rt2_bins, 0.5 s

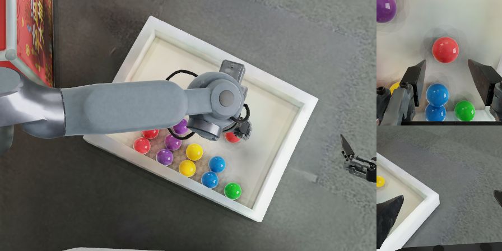R 310 -340 240, 79 21 -58, 27 -96 1, 101. L 320 -94 90, 0 -17 -98, -28 -94 17, 50. Camera 122 -8 1188, 19 1 -98, 4 -100 0

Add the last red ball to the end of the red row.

0 128 128 128 128 128 128 0 129 124 108 128 128 128 130
